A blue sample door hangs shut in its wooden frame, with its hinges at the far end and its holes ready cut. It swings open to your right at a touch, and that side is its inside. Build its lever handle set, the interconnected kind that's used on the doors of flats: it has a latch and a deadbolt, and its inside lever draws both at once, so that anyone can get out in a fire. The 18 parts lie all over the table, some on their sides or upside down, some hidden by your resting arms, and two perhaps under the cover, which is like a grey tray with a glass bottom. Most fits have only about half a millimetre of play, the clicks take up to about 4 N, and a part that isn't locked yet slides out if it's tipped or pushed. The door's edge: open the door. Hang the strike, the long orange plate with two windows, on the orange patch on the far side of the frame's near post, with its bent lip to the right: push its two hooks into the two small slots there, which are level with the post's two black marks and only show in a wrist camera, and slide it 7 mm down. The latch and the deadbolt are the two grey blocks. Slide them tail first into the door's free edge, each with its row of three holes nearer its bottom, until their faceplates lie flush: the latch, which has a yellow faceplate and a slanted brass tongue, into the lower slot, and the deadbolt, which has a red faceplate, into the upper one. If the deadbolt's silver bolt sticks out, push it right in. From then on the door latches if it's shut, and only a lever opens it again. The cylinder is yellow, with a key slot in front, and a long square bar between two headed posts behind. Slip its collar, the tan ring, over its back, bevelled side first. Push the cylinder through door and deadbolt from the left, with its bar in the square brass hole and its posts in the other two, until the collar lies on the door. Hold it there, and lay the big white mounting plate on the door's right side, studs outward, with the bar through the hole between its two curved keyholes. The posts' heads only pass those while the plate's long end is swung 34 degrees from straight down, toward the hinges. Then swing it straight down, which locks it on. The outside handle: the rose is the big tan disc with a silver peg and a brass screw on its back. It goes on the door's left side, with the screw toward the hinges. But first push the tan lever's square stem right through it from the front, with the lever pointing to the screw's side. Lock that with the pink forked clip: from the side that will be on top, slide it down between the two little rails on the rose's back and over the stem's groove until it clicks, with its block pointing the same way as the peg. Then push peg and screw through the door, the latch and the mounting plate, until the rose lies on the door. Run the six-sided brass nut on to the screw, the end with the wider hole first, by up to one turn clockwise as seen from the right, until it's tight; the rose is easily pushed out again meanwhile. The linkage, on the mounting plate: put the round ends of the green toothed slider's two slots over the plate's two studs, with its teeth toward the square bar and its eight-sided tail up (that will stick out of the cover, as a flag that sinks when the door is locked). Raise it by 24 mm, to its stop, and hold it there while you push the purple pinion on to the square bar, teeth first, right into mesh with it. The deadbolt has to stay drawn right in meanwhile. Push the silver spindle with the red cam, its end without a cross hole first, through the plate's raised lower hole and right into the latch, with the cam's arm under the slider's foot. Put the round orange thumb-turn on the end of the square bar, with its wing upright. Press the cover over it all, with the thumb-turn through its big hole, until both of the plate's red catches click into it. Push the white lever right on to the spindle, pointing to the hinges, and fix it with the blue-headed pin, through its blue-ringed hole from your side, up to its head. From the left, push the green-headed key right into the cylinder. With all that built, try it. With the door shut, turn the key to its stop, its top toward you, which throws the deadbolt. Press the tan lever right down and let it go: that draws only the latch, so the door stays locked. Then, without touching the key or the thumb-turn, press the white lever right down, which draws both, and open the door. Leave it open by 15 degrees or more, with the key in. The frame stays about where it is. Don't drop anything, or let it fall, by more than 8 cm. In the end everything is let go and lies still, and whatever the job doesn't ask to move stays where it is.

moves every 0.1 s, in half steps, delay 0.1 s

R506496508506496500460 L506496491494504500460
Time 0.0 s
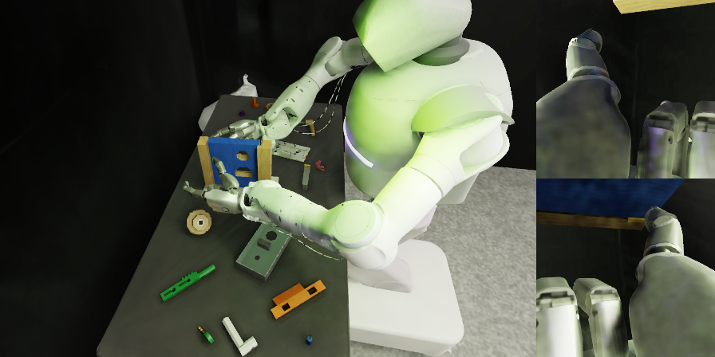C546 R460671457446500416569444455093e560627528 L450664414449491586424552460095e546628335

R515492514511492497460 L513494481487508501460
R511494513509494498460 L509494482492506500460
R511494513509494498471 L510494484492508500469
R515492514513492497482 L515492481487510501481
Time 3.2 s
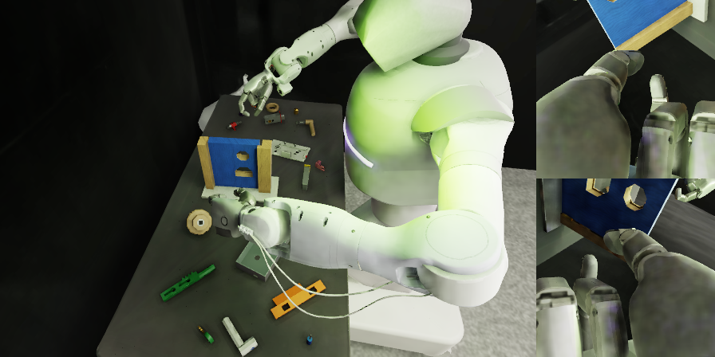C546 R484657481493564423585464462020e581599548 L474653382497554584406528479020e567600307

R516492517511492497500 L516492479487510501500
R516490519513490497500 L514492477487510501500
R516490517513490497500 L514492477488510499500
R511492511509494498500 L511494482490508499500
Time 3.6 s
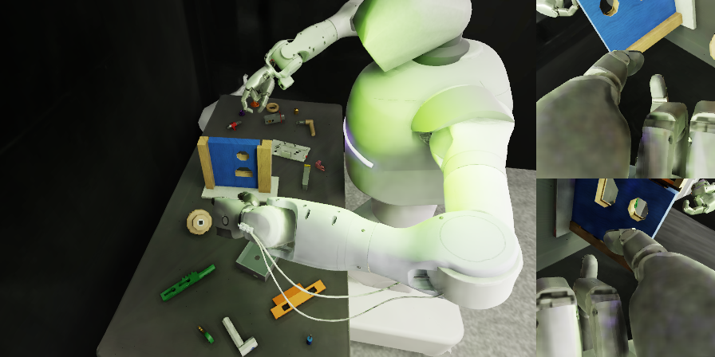C546 R488656485499570429587465464020e583597549 L477651378503561579405526483020e570599306

R511492513511494499500 L511492482489506501500
R514492516513492497500 L516492479487508501500
R516490519513490497500 L516492477485510500500
R516490519513490499500 L514492477485510500500
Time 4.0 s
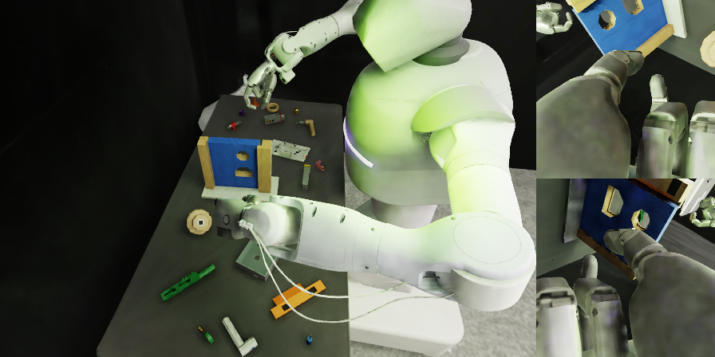C546 R490654487503575434588466466020e585596550 L479650375507567574404525486020e573598305

R511492513511494499500 L511494482490508499500
R511492513511494499500 L513494483490508499500
R515492514513492497500 L514492479487508501500
R516490517513490497500 L514490477487510501500
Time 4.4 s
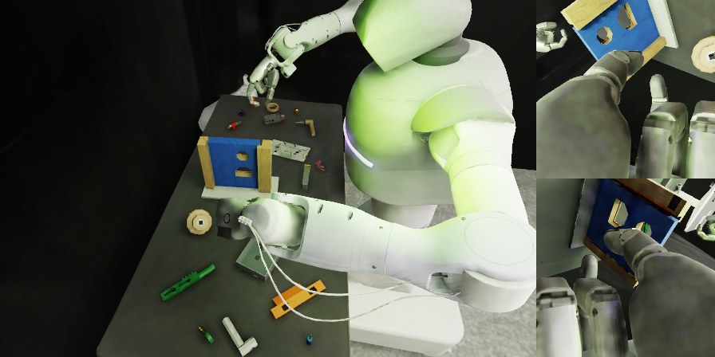C546 R493652491509581443590468469020e587595550 L483649370512574566403524491020e575597304

R516490517513490497500 L516492477487510501500
R513492514509494498500 L512494485489506501500
R511492513511494499500 L512492485490508499500
R514492516513492499500 L514492479488510499500
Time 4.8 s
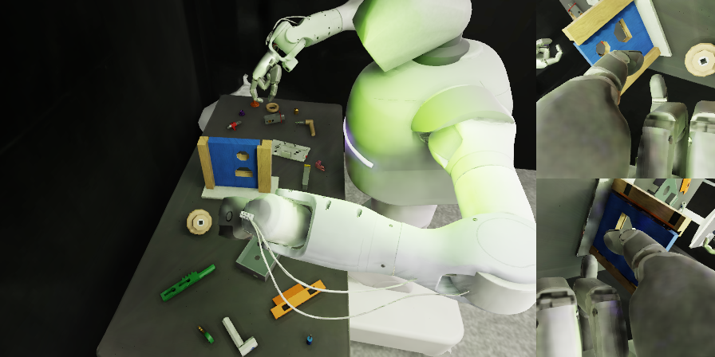C546 R497651494514586450591469472020e589594550 L486647366516580558403523495020e578597303

R516490517513490497500 L514492477487510501500
R516490517513490497500 L516492477487510501500
R511492513511494499500 L513492483489508501500
R511492513511494499500 L510492484489508501500
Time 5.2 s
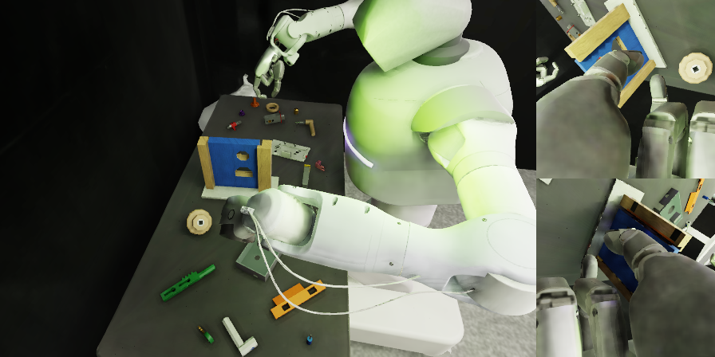C546 R500649497518589459592470475020e590594551 L489646362520584550403523500020e579596303

R514492516511490497500 L513492481487508501500
R516490519513490497500 L516492477487510501500
R516490517513492499500 L516492477488510499500
R511492511511494499500 L512494485490506499500
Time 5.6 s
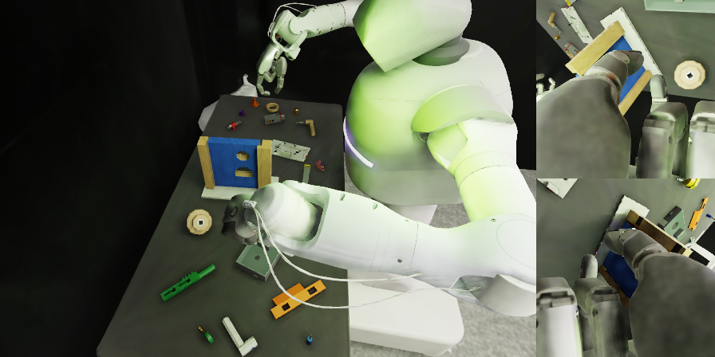C546 R503647500522592469593470479020e591593551 L492644358523589540403522505020e581596302

R513492514511492499500 L513494483489508501500
R514492516513490497500 L514492479487510501500
R516490517513492497500 L516490479487510501500
R516490517513492497500 L516492479487510501500
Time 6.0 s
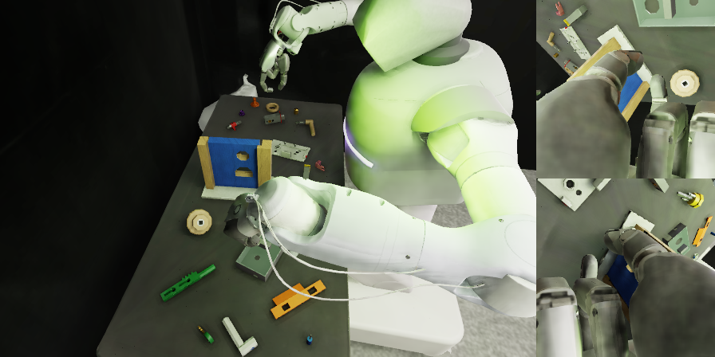C546 R506645503525594479594471482020e592593551 L495643354525592531403523509020e583596302

R511492513509492498500 L513494483490508499500
R511492511509492498500 L512494485490506499500
R514492516513492499500 L513494483490508499500
R514492516513492499500 L513492483490508499500
